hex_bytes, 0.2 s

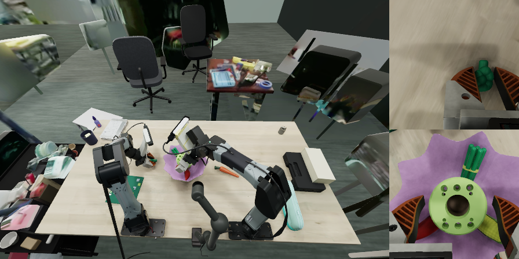R -58 704 418, -50 83 25, 46 1 89, 108. L -278 861 490, 47 87 17, 37 -2 -93, 31. Camera 877, -1 75 66, 100 1 0

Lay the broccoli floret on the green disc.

86B7F27197DD8707E000B87281473F876814828C27
